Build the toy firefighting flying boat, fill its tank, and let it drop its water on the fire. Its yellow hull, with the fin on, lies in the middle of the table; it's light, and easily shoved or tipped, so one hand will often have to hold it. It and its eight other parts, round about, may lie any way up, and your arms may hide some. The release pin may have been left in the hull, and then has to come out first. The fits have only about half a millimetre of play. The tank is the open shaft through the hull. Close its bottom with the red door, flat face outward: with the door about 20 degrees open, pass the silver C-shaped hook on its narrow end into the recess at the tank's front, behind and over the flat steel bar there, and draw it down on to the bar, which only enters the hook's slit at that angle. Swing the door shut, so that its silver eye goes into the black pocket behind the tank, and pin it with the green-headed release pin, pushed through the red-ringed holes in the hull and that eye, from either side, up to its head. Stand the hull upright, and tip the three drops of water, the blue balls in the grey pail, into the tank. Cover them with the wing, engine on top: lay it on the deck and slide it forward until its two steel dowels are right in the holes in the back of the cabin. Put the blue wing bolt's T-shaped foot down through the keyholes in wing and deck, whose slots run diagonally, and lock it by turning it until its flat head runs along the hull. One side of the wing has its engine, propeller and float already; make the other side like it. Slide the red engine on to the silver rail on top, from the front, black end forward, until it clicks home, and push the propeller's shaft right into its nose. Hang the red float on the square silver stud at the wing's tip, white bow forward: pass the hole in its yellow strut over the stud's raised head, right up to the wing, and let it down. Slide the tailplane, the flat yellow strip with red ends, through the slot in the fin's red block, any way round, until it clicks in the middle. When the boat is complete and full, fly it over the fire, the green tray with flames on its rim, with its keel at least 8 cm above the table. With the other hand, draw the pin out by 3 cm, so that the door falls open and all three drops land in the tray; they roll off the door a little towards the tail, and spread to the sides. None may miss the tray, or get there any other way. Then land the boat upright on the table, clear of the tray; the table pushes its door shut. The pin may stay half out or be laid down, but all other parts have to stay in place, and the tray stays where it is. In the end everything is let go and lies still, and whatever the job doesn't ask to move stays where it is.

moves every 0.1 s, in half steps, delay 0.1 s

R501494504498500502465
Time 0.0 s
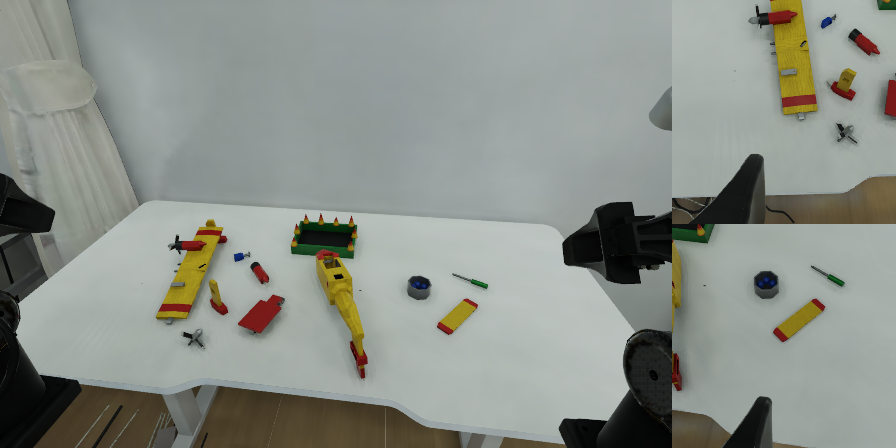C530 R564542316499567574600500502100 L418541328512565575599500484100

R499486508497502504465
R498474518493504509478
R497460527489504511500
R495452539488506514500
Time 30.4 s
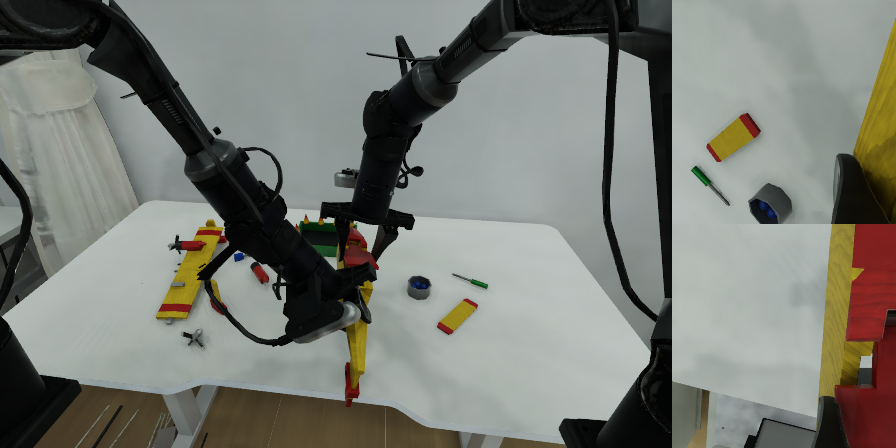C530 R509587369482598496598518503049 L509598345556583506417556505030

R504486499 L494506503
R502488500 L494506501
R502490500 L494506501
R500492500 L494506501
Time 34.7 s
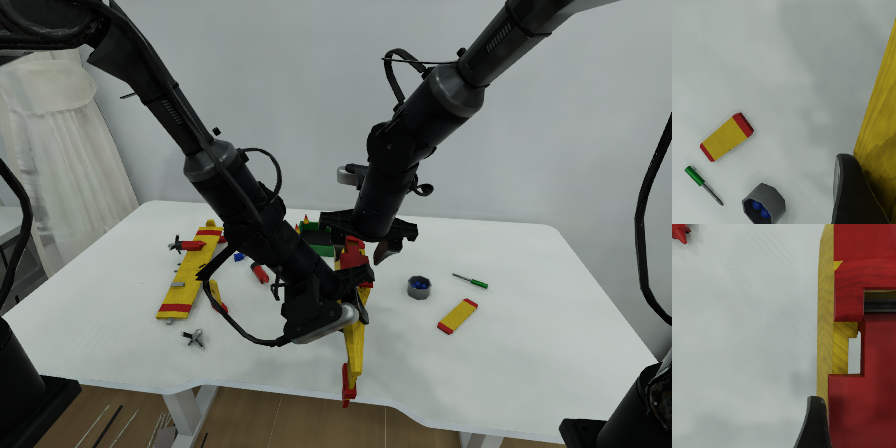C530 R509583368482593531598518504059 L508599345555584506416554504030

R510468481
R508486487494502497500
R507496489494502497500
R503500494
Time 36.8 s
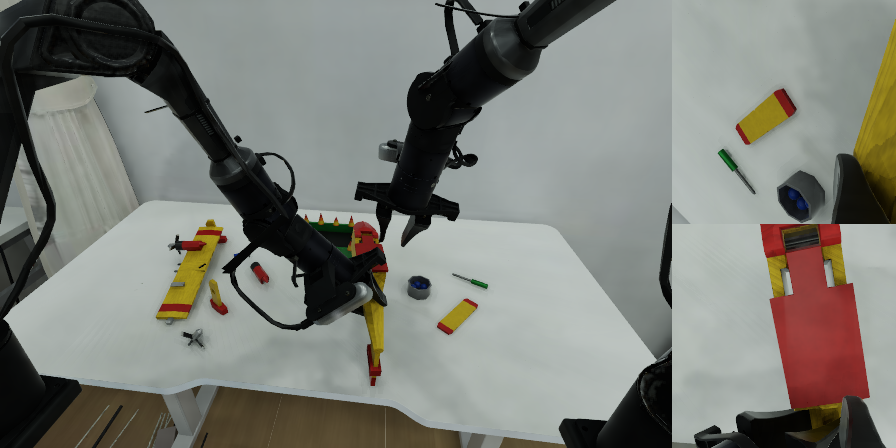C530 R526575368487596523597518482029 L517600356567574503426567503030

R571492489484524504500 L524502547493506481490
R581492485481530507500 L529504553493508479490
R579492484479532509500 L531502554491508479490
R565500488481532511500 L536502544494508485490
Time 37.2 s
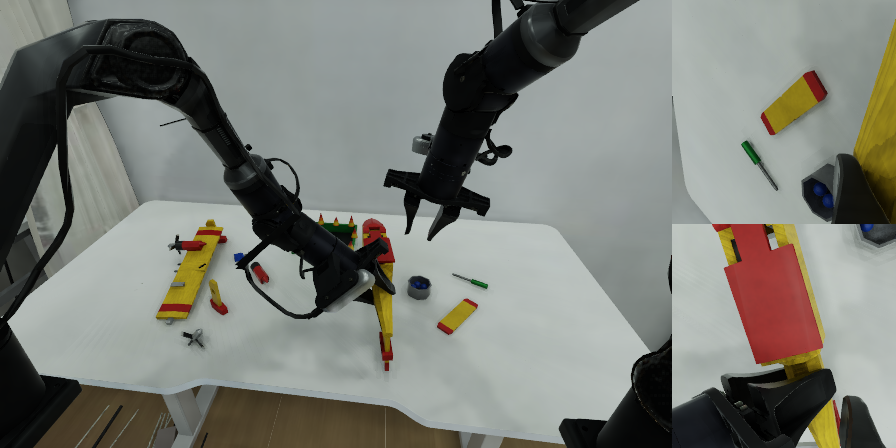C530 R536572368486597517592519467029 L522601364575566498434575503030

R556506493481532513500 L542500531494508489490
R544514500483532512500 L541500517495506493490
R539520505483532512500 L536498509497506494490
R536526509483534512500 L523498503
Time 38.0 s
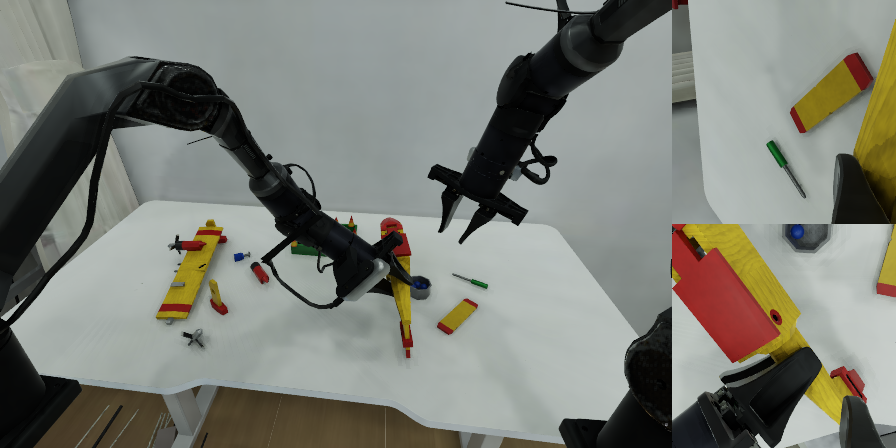C530 R549577370477597509572523434029 L530603369578562494438578503030

R536526513484536514500 L502494498
R538526513486538514500 L502494498
R538526511486538514500 L502496500
R538526511486538514500 L502496500
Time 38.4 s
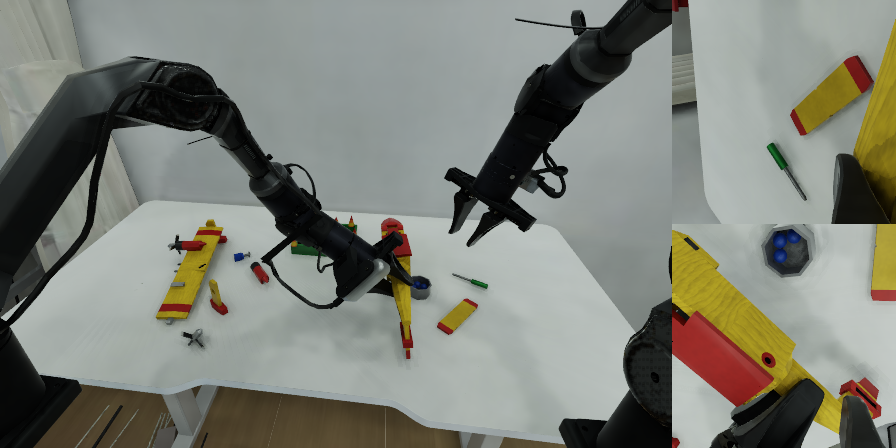C530 R555580373472596508557523421029 L530603369578562493438578503030

R538526511486536514500 L502496500
R538526511486536516500
R540526511486538516500
R539526509486538516500
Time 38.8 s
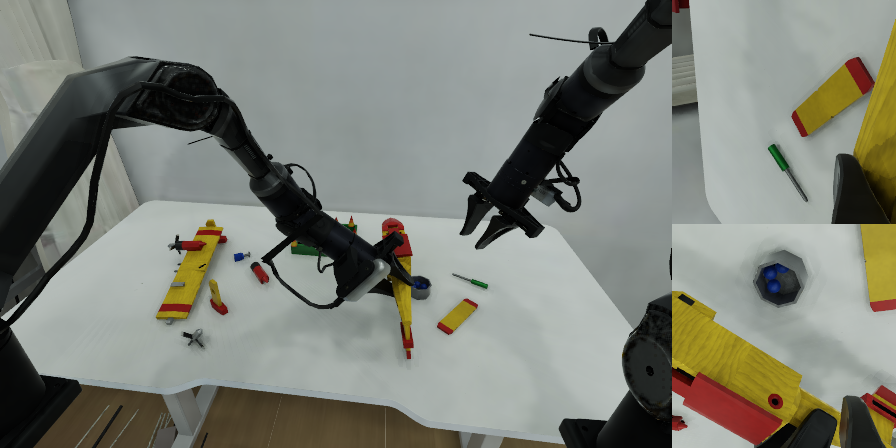C530 R560583375466594508539522411029 L531603369578562493438579503030

R539526509486538516500
R539526509486538516500
R541526509486538518500
R543524506488536518500
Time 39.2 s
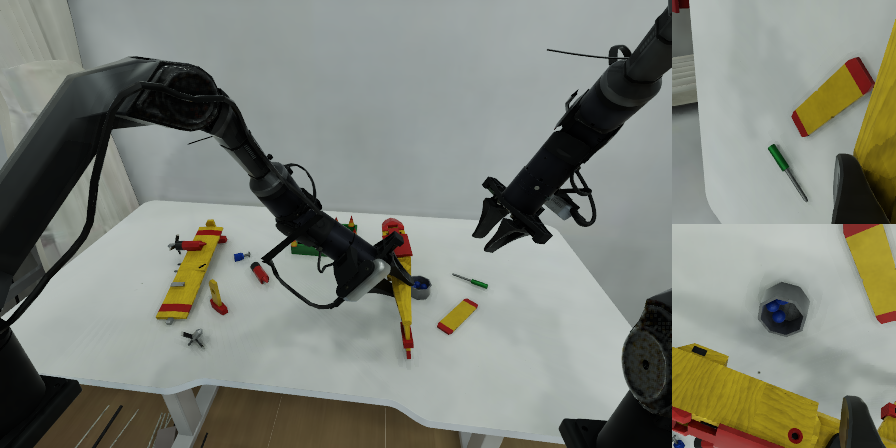C530 R567587377461591510519519404029 L531603369578562493438579503030

R543524506488536518500
R543524504488536518500
R543524504488538518500
R543526504488538520500
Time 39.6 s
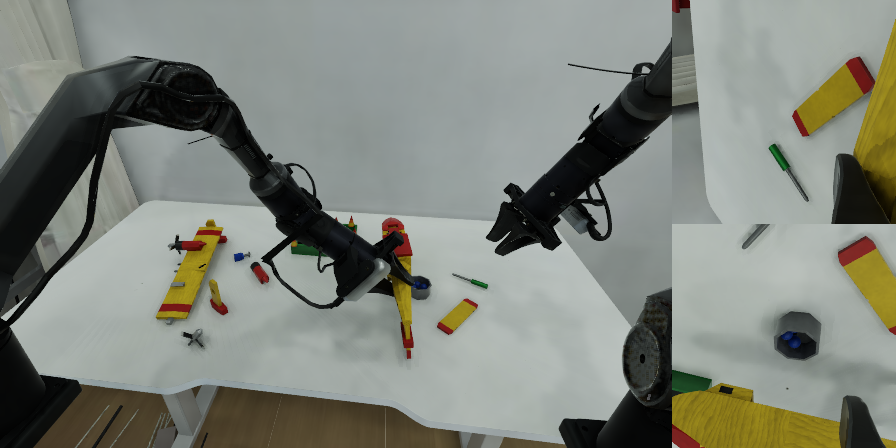C530 R574590379456588514500516401029 L531602369578562493438579503030

R543526504490538519500
R536532511492536519500
R528538516494536519500
R519548522497536521500
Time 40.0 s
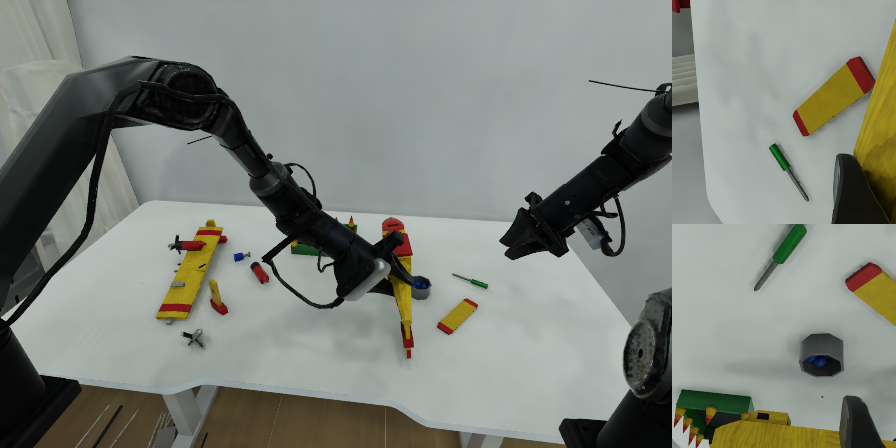C530 R579594381451584521480512403029 L531602369578562493438579503030

R514554526497536521500
R514560530498538518500
R514564530498538516500
R518564526498536512500
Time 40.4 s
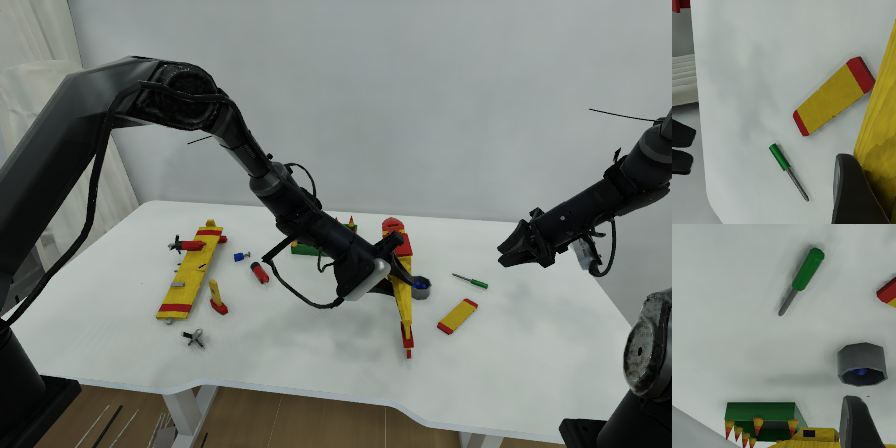C530 R580602386446579530460508409029 L531602369578562493438579503030

R519558520497532510500
R518550514497528508500
R517542508497524506500
R517536504497520504500
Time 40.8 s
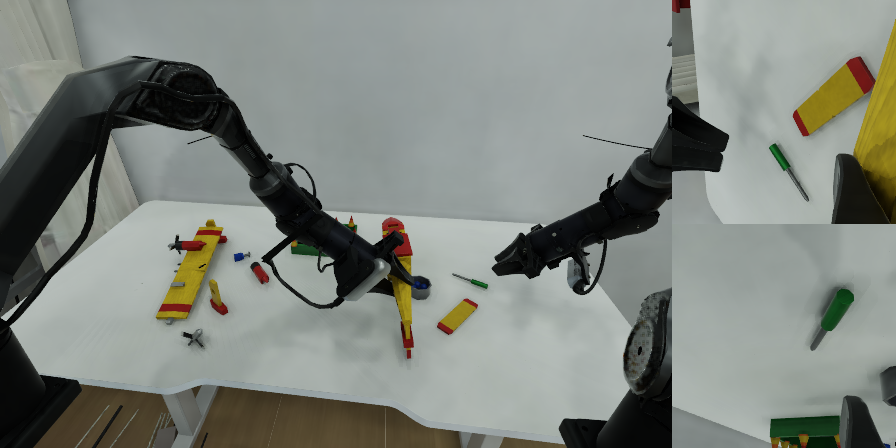C530 R581610389448577537447505415029 L531602369578562493438579503030

R514532502497516504500
R514528500496514503500
R512528498496512503500
R512522496496510503500
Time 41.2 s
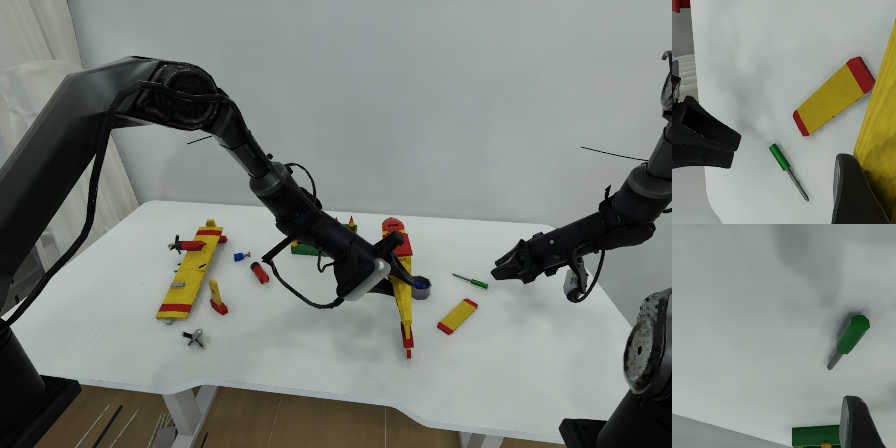C530 R582613390449576540441503419029 L531602369578562493438579503030

R512522496496510503500
R512524496496512503500
R509520495496510503500
R509516493496506501500
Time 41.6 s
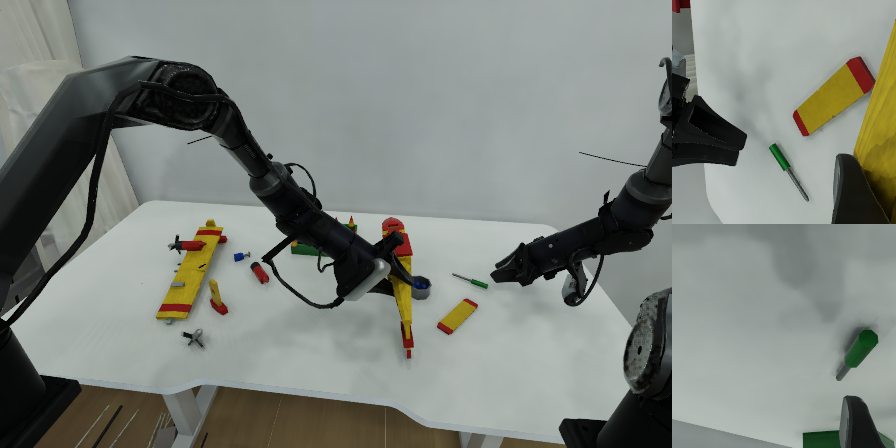C530 R583615391450576542438502421029 L531602369578562493438579503030

R507512491
R507512491
R505512491
R505512491
R505510493
R503506494
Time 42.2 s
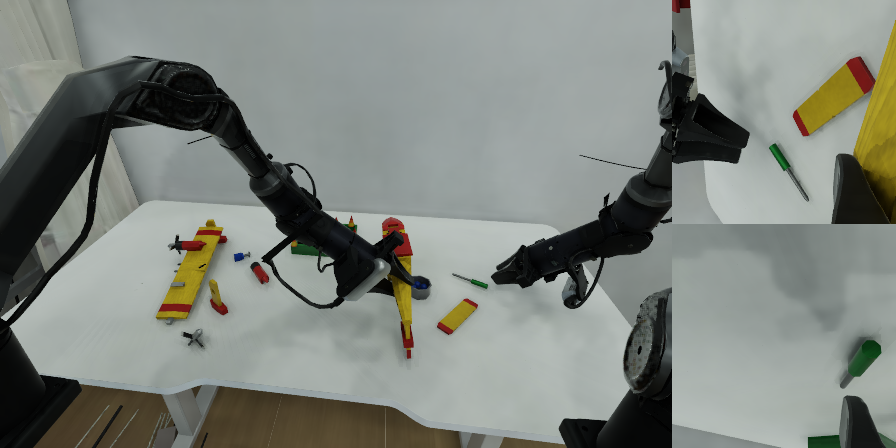C530 R584616390450576542437502422029 L531602369578562493438579503030

R501502496
hold
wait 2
R487512506
R477522513500500502500
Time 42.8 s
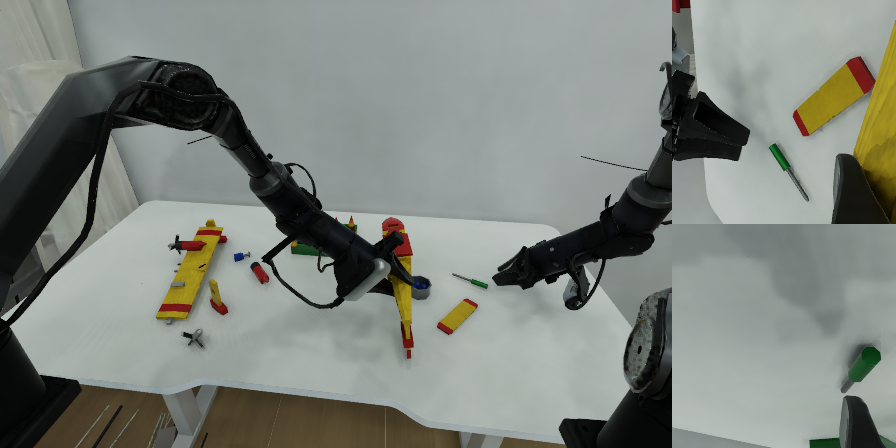C530 R584617390451576542437501422029 L531602369578562493438579503030

R474526518
R477518521504498501500
R481514523
R485512522
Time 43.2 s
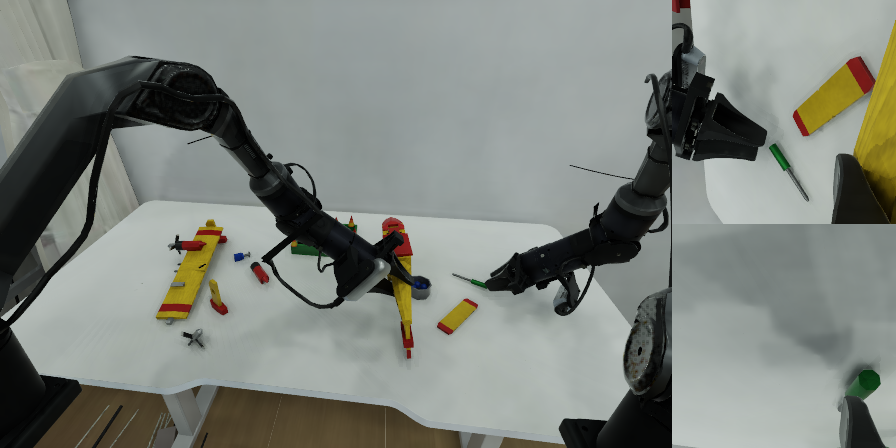C530 R581621391450576541437500423029 L531602369578562493438579503030

R486512520
R486508518
R488508516
R488508516
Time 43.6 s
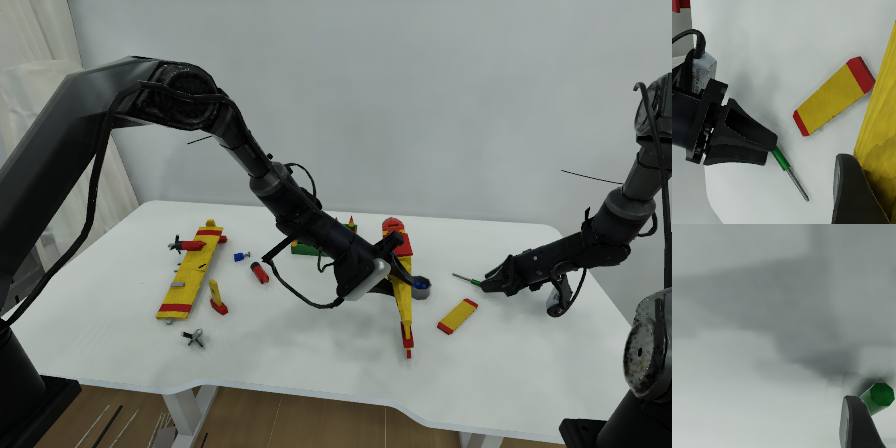C530 R579623393450576541437500423029 L531602369578562493438579503030

R488510516
R490506515
R494502513
R495498511
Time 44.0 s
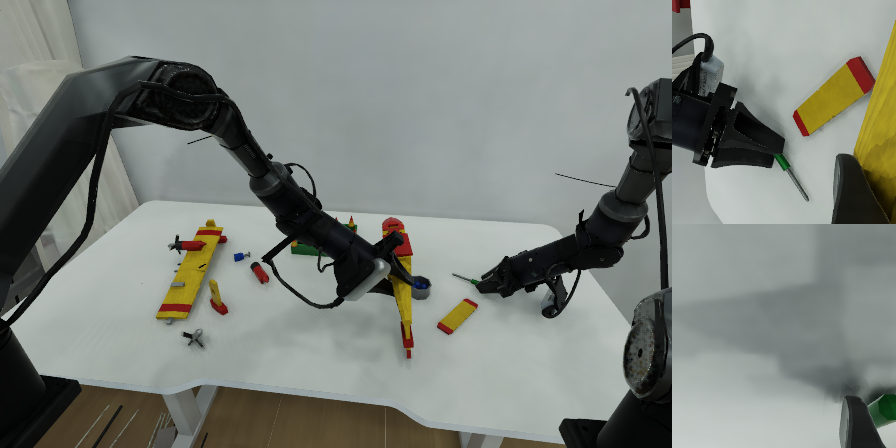C530 R579625394450576542437500423029 L531602369578562493438579503030

R495498509
R495498507
R495498507
R495498507
R497500504
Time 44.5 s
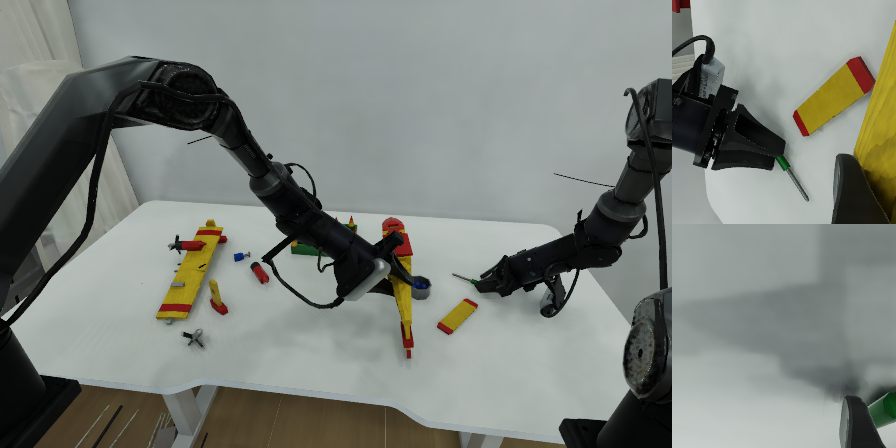C530 R578625394450576542437501422029 L531602369578562493438579503030

hold
hold
hold
hold
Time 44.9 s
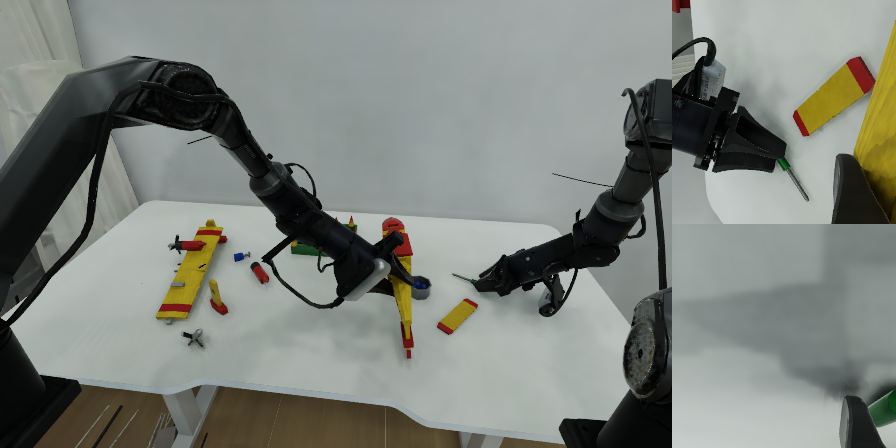C530 R578625395450576542437501422029 L531602369578562493438579503030

R500500500500500500472
R500500500500500500472
R500500500500500500486
R500500500500500500492
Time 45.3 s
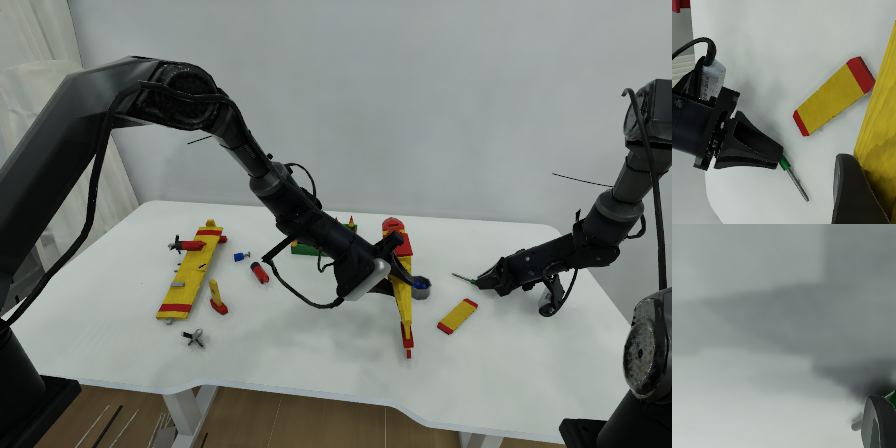C530 R578625395450576542437501422009 L531602369578562493438579503030

R500500500500500500492
R500500500500500500492
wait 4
R498492498
R497486496
R493470493500496500492
R491454491500494500492
R482446484504486497492
R473446477505478495492
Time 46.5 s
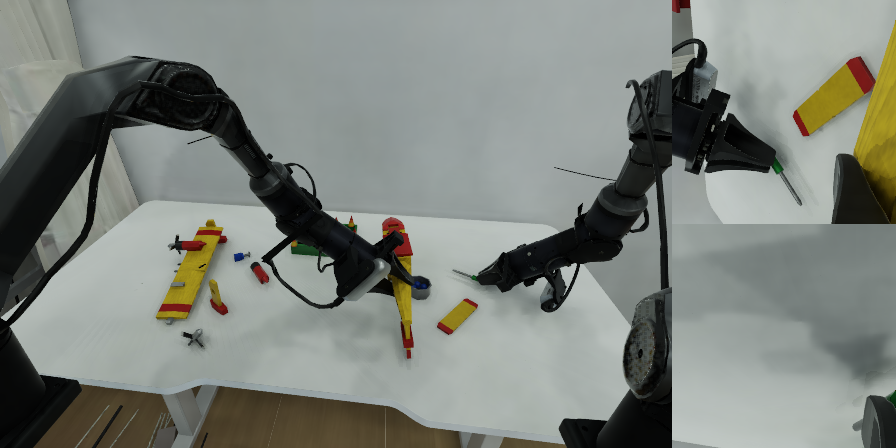C530 R578620395450576542439504421009 L531602369578562493438579503030

R464448468507472495492
R459448465509466495492
R457448463511464494492
R455448464511462492492
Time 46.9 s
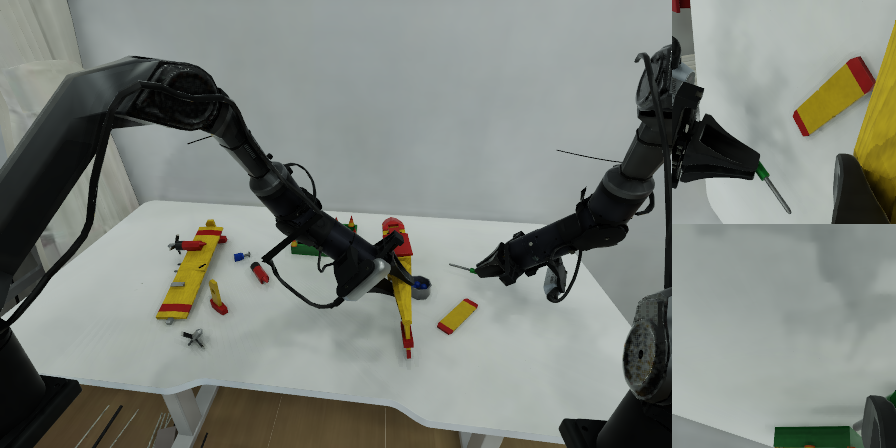C530 R573613391447576538451510413009 L531602369578562493438579503030

R455450464511462492492
R457450463511462492492
R457450463511462492492
R457450461511462492492
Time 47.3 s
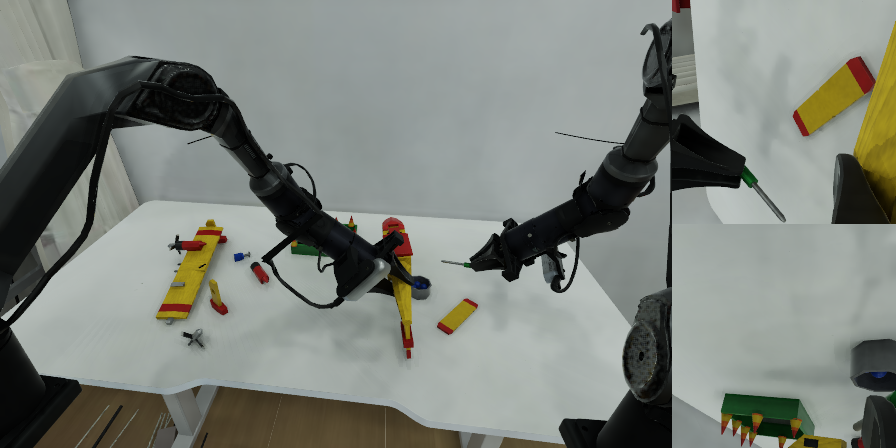C530 R567605387445576533469518407009 L531602369578562493438579503030

R457450461511462492492
R458452459511462492492
R457456461509466495492
R455460464509468495492
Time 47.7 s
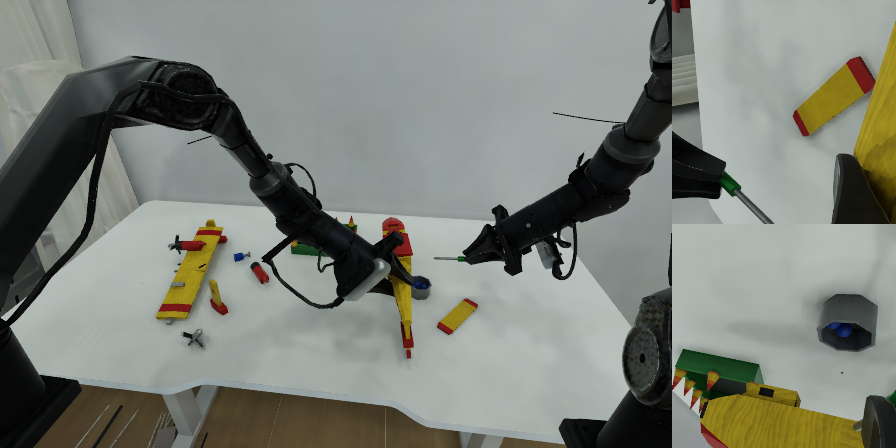C530 R562598383443577528487526404009 L531602369578562493438579503030

R460472473506478497492
R467482480504484497492
R474490485502490500492
R478492487500492500492
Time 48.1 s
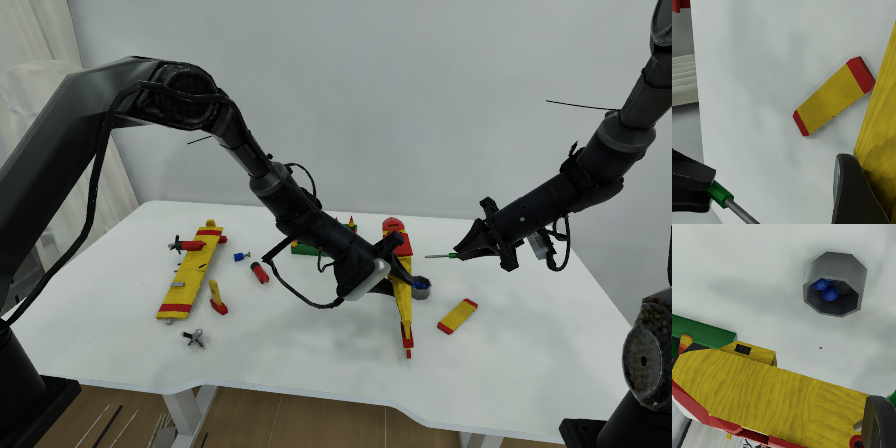C530 R556595381442577525497529404009 L531602369578562493438579503030

R480494488
R481494492
R487496492
R493496493
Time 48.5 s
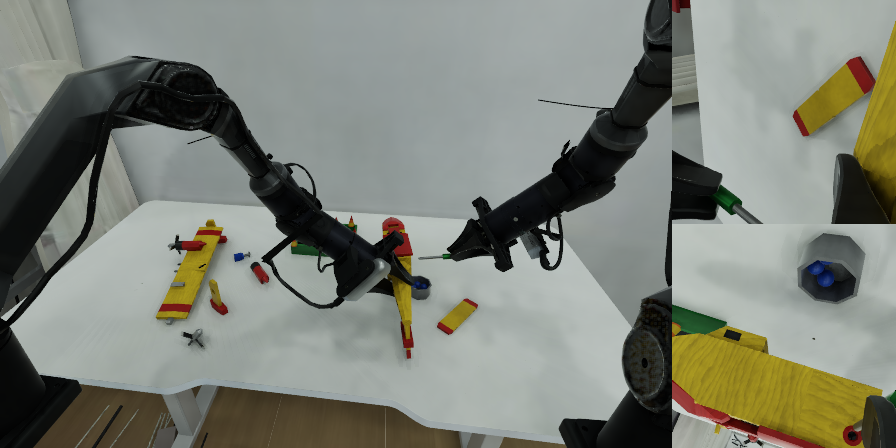C530 R553595380441577523500529404009 L531602369578562493438579503030

R497494494
R499494496
R499494496
R499496496
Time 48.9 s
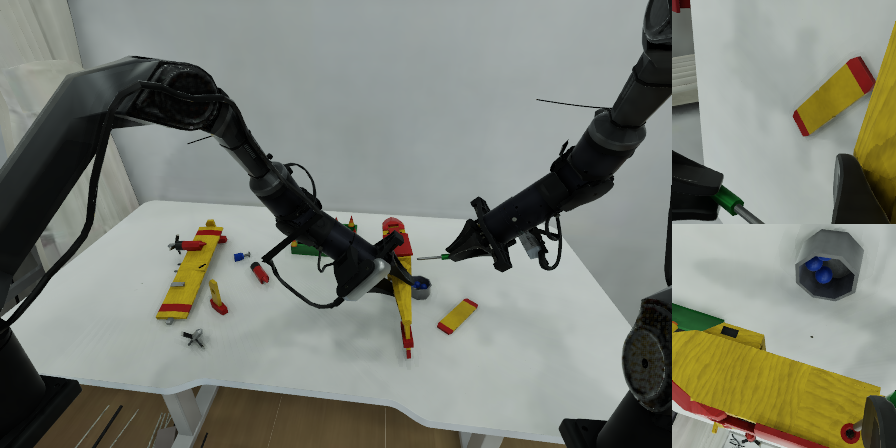C530 R553594380441577523500529404009 L531602369578562493438579503030

hold
hold
hold
hold
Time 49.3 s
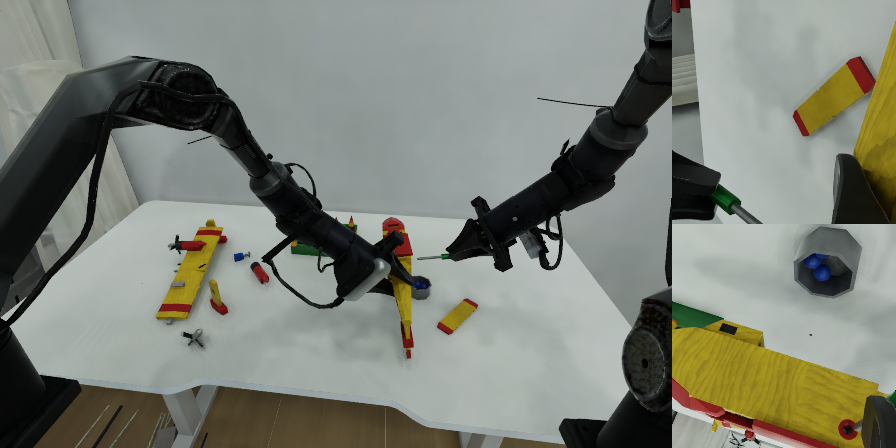C530 R553594379441577523500529404009 L531602369578562493438579503030

R494500501
R488502502500504500492
R490502501
R494500501
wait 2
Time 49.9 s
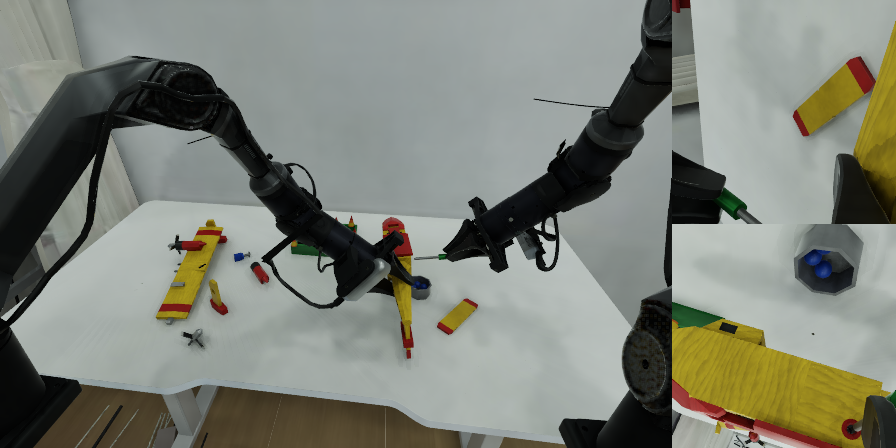C530 R552594379442577524498529404009 L531602369578562493438579503030

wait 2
R496502503
R494502503
R492502501
R490502501
R490504501
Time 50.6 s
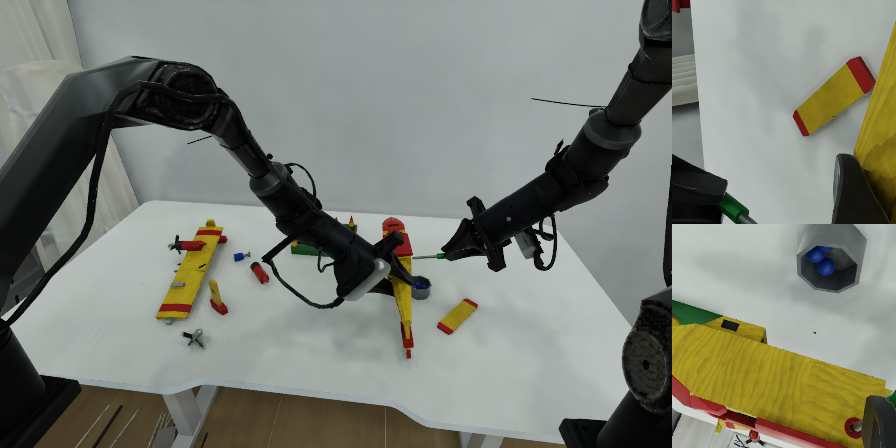C530 R551594380442577524498529404009 L531602369578562493438579503030

R490504501
R492504499
R492504499
R496502499
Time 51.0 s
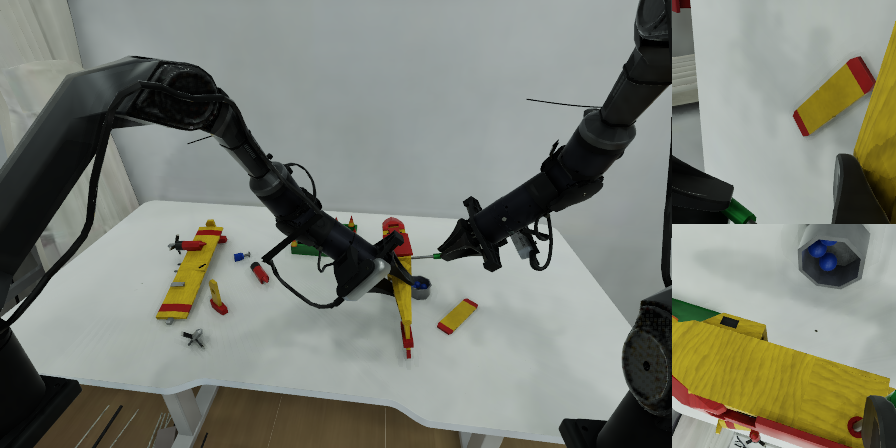C530 R549594380442578525498529404009 L531602369578562493438579503030

hold
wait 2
R492504501498500502508
R486504502
R480504503
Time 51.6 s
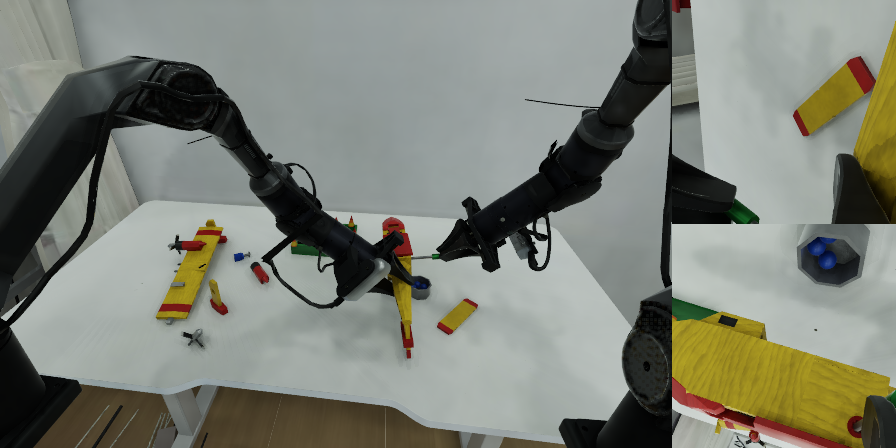C530 R549594380442577524498529404009 L531602369578562493438579503030

R478506503
R476506501
R476506501
R478508501
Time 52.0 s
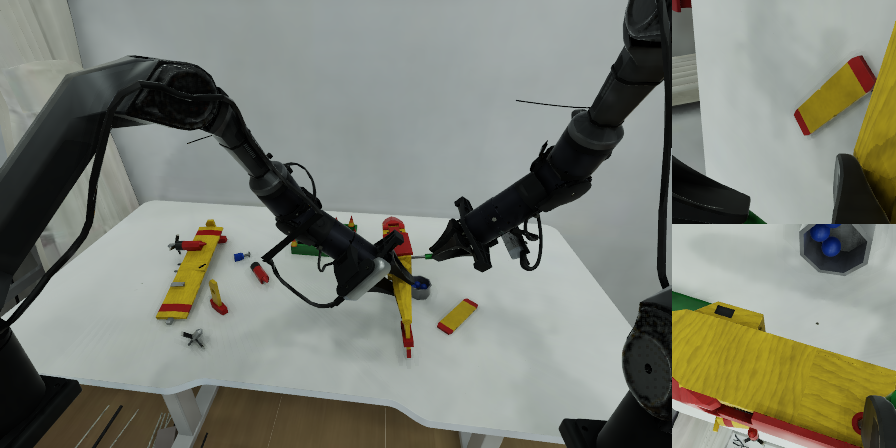C530 R545595380442577524498529404009 L531602369578562493438579503030

R478508501
R484506502
R486506502
R486506500
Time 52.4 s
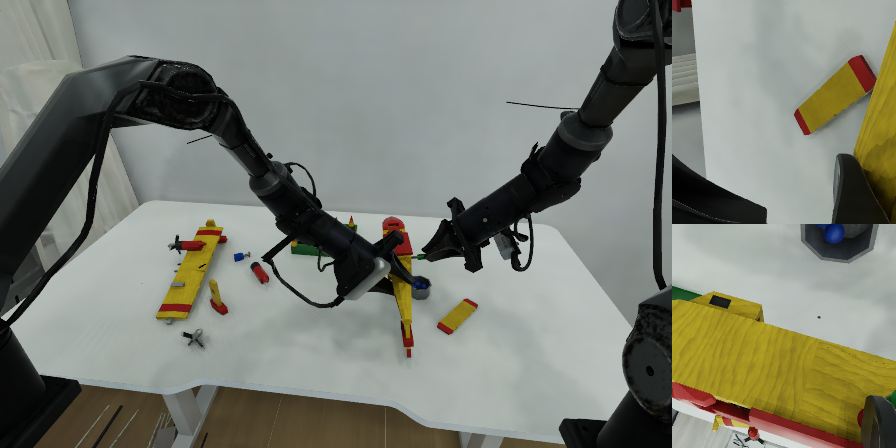C530 R542595380442577524498529404009 L531602369578562493438579503030

R486506500
R484506500
R482506500
R486506500
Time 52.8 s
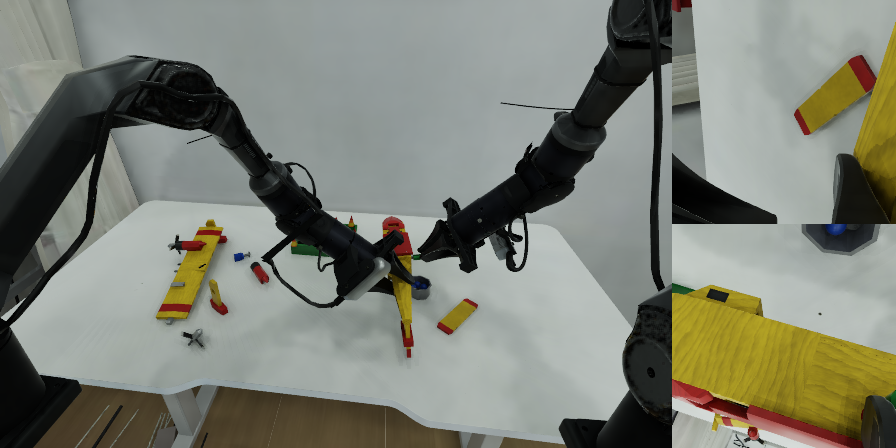C530 R540595380442578524498529404009 L531602369578562493438579503030

R492506501
R496504501
R498504500
R498506500
R498504500
R498504500
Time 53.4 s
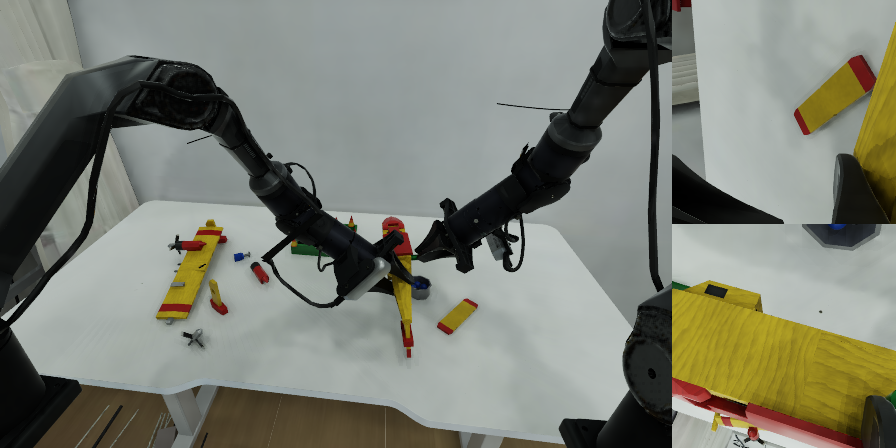C530 R539596380442578524498528404010 L531602369578562493438579503030

hold
hold
hold
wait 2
R498500500502498500514
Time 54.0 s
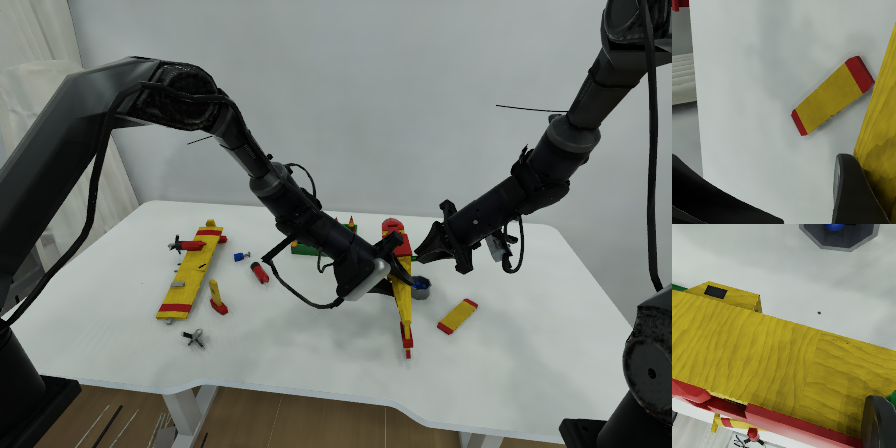C530 R539596380442578524497528404010 L531603369578562493438578503030

R498500500502498500512
R500498500502498500507
L498498502
L499498504
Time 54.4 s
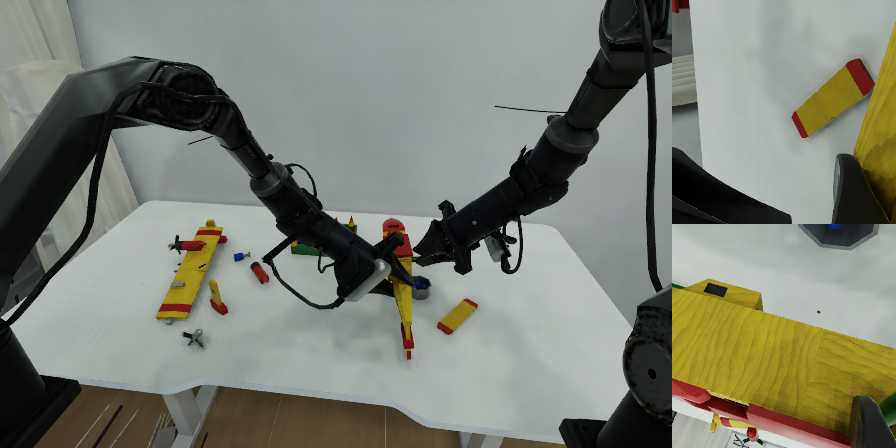C530 R539596380441577524498528404020 L531603368578562493438578503030

L499498504
R508490497 L499498504
R513482494 L499498504
R525466489
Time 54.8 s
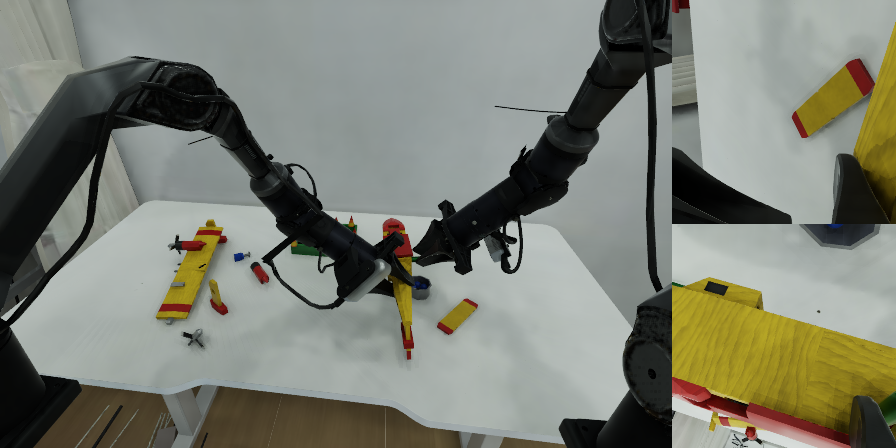C530 R539595381441577524498529404020 L531602368578562493438579503030

R536456483
R534462481
R527472478
R516486482
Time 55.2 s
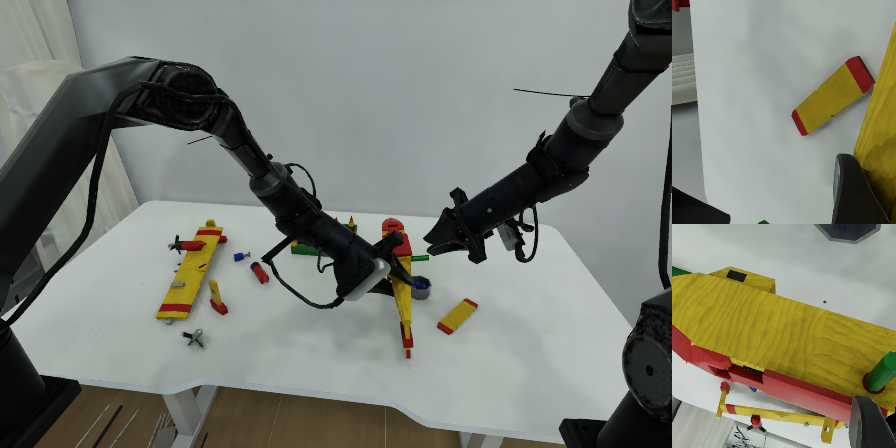C530 R544589380441577525499531405020 L531602369578562493438579502030

R508494485
R505498489
R505500489
R505500491
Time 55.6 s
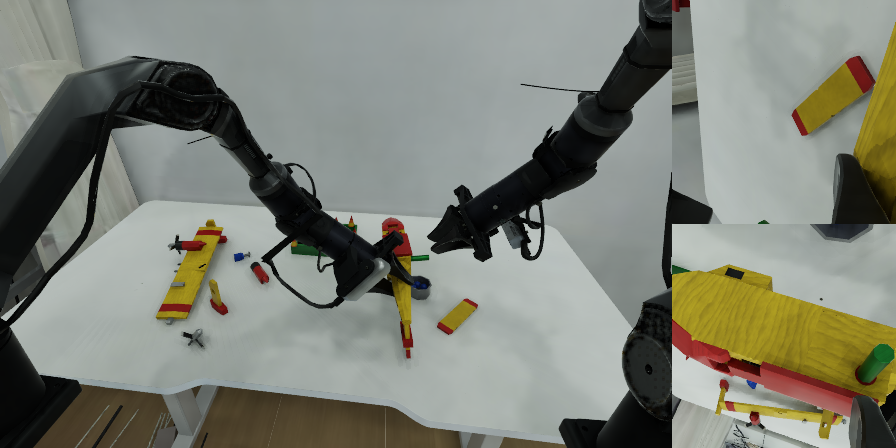C530 R544588379441577525499530405020 L531602369578562493438579503030

R505500491
R503498494
R501500496
hold
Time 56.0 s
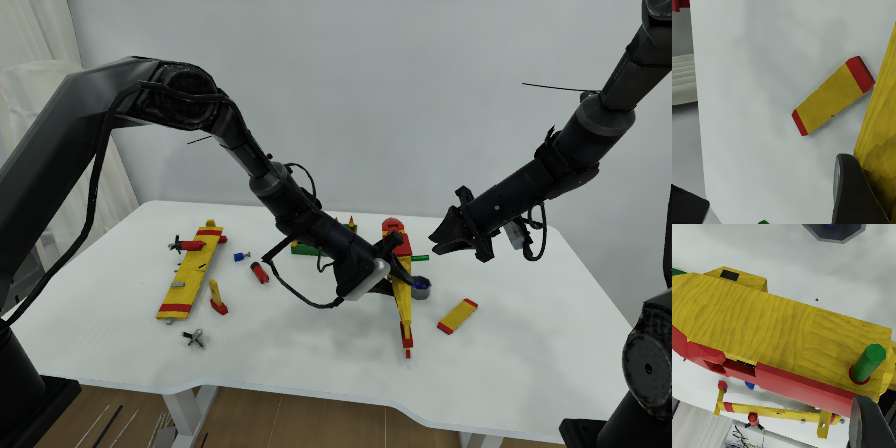C530 R545588378441577524499529404020 L531602369578562493438579503030

hold
hold
hold
R503498504500502502536 L501492506496496497490
R505496507500502502536 L501484510493494495490
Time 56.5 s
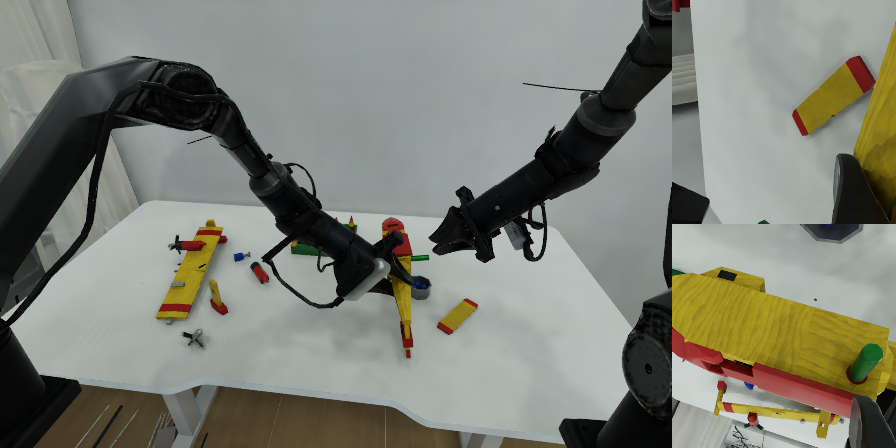C530 R545588378441577524499529404033 L531602369578562493438579503030

R512490515501504504523 L504468518487490490490
R515484522501506506505 L507456523482486486490
R522480529503508506500 L510448527478484483490
R524478533503510506500 L510444527475482481490
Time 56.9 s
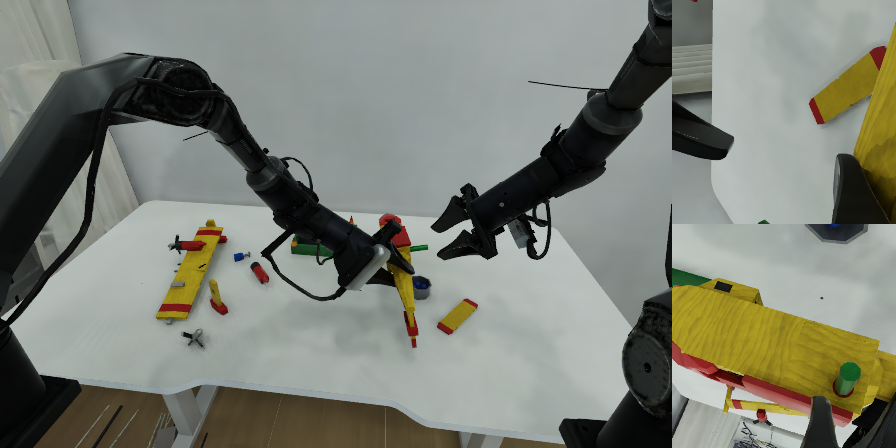C530 R547586380440575526494529404055 L531596372583556493444582493030

R524478533503510508500 L510442527473480481490
R526478531503510508500 L512438529473480479490
R526478531503508508500 L512438531473480479490
R528480529503508508500 L512436531473480477490
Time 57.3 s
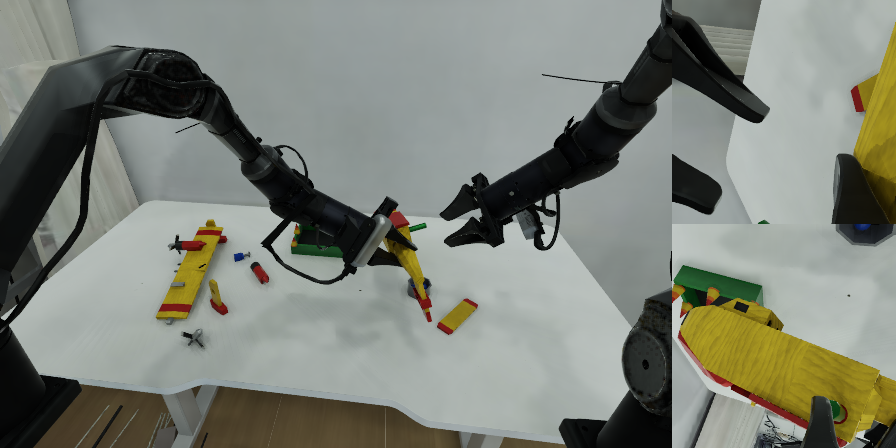C530 R551582385438572531488530405055 L533587376588547495454585476030

R528480529503508508500 L512436531473480477490
R528482527501508508500 L512436531471480478490
R526480527501510508500 L512434531471480478490
R524480529501510508500 L512434531471480478490
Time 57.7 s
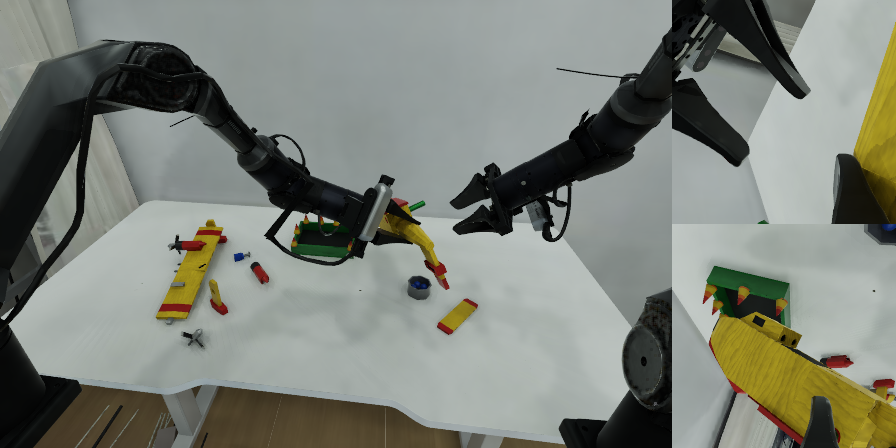C530 R556579388437569535482531407055 L535578381593536498466585460030

R512480531503508508500 L510434531473478477490
R500480534503506506500 L510434533473478477490
R491482538503508506500 L512434531473480477490
R485480540501508508500 L514432528473480477490
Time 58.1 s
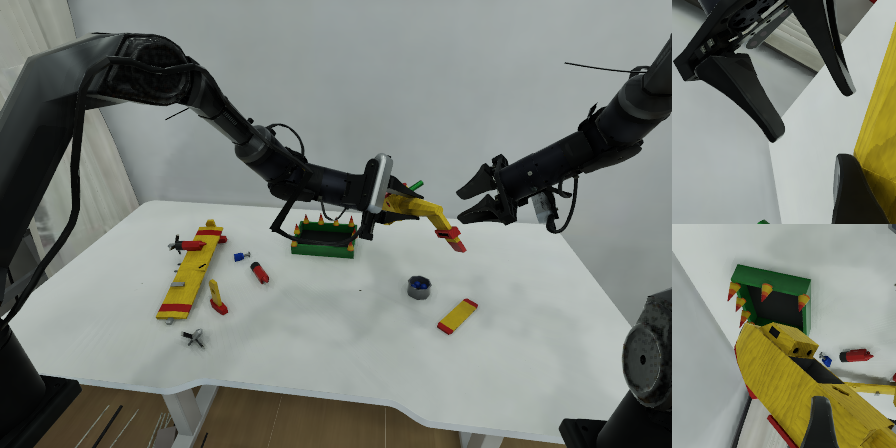C530 R558575392437568538477531408055 L537569385596527505480581445030

R479480541503508508500 L512432531471480478490
R475480542503508510500 L512432531473480477490
R471478542503508510500 L514432528473480475490
R473478544503508510500 L514434528473480475490
